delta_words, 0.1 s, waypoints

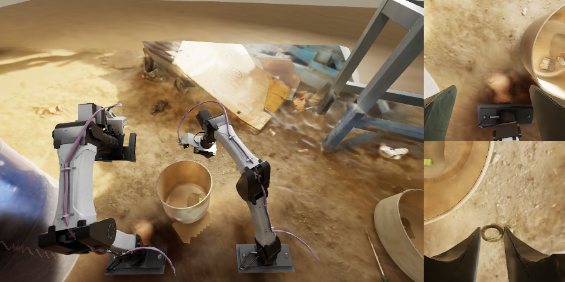R -12 663 501, -34 93 11, -7 -14 99, 26. L -333 535 378, 0 87 49, 100 0 1, 87. Camera 923, 1 75 66, 100 -2 0

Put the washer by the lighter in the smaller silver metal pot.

R left 50 down 30 near 80 tipnear 7 ccw 15 tipright 5 close 7 L right 0 tipaway 0
